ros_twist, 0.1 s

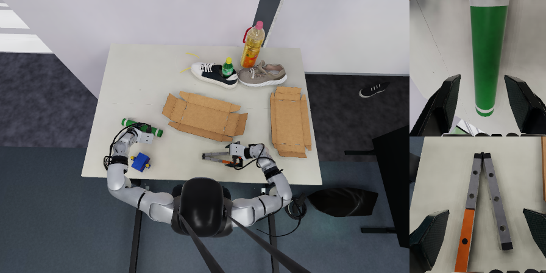R 251 -104 47, -1 76 -64, 100 0 -1, 81. L 354 319 62, 57 -5 -82, -79 24 -57, 50. Camera 14 4 1000, 33 0 -95, 6 -100 2

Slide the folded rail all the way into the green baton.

right_twist: {linear: {x: 0.000, y: 0.000, z: 0.000}, angular: {x: 0.00, y: 0.00, z: 0.00}}
right_gripper: {position: 0.082}
left_twist: {linear: {x: 0.001, y: -0.001, z: -0.003}, angular: {x: 0.00, y: 0.00, z: 0.00}}
left_gripper: {position: 0.050}
